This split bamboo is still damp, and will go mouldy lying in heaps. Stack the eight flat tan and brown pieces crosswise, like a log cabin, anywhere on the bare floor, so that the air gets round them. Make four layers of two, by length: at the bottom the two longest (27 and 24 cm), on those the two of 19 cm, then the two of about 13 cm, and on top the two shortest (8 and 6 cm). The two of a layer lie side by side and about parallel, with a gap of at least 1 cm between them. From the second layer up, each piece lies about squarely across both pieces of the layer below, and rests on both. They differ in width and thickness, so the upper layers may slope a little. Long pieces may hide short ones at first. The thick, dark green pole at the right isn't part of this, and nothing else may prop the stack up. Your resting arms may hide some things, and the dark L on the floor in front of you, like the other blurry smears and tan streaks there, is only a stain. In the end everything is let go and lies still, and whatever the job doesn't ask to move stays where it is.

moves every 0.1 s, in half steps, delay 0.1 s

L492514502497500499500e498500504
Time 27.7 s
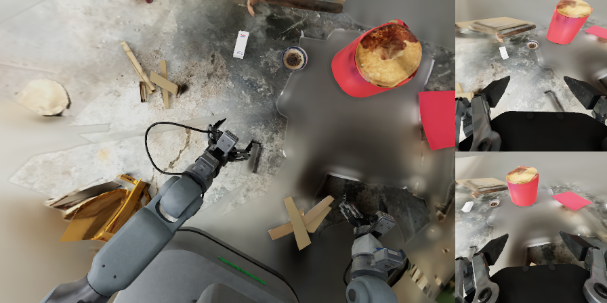C587 R605699232528560575594501465102e566639087 L512699279549561563579499439102e414640167

L469550506489498501500e488498516
L428596515479494503500e477494532
L387630527471488505500e468490546
L343642543466480505500e464486557
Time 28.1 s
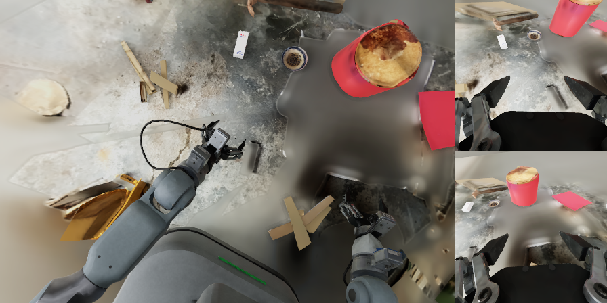C587 R605699232528560575594501465102e566639087 L504712280548567556581492441102e411639171

L309634560467472503500e459480565
L278612580469464499500e458476568
L262582591475456496500e461472568
L259544602483452494500e463468565
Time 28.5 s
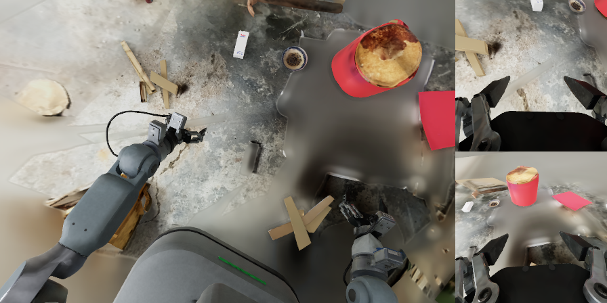C587 R605699232528560575594501465102e566639087 L467735292539579548590478463102e403635183

L274514600492454493500e467468560
L301492592496458493500e474472551
L346484569499468494500e482478538
L403486544501480497500e489486522
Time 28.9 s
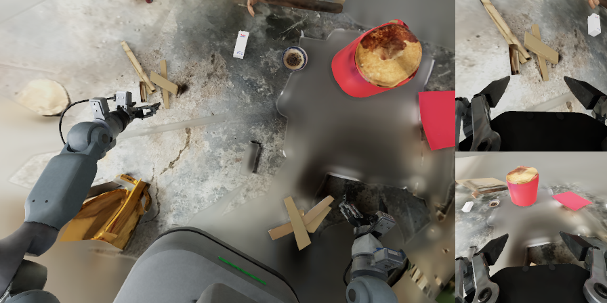C587 R605699232528560575594501465102e566639087 L427737311529580553595470493102e397629194

L457494517502492499500e496494509
L490498503
hold
hold
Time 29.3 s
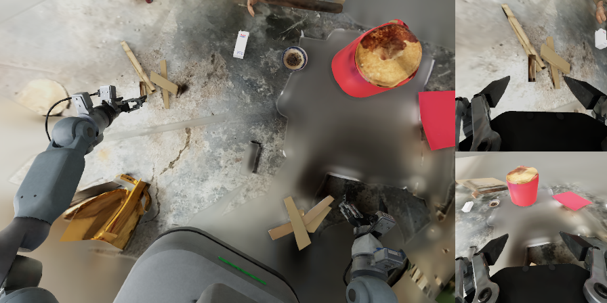C587 R605699232528560575594501465102e566639087 L418736314527579555595469498102e396628196

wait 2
R488506500497496499500e511496499
R453520494492482498500e540486493
R410544482482466496500e578470488
R378568452471454493500e606454488
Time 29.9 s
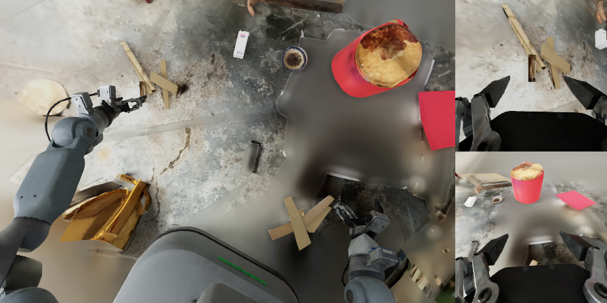C587 R599702231522563575596499473102e572636086 L418736314527579555595469498102e396628196

R369586411463448491500e621438491
R378598367457446492500e626424495
R405596333454450492500e617416500
R438582321457458490500e600418506
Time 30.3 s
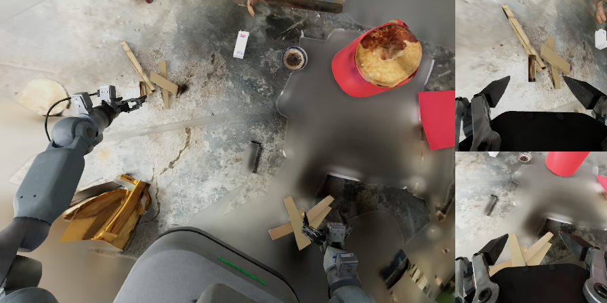C587 R576719210502581559599490509102e595624085 L418736314527579555595469498102e396628196

R466560342466468492500e576432508
R484534394476480495500e545456507
R496512456489492497500e518482504
R497500495
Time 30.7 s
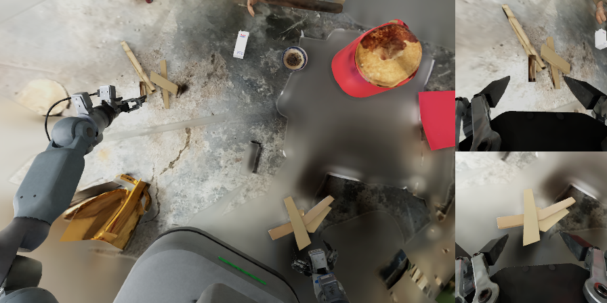C587 R570730184497591541595490530102e608612085 L418736314527579555595469498102e396628196

hold
hold
hold
hold
R496522509500500500462 L504514519497500499460
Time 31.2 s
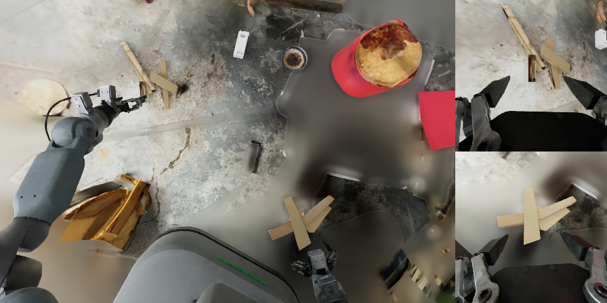C587 R570730184497592540595489531102e608613086 L418736314527579555595469498102e396628197

R495544519501500497462 L506528535496500500460
R497558520501500497471 L509542536494500501460
R499562514499500498490 L509554525494500501468
R503552510e495532528 L508552514496500500480
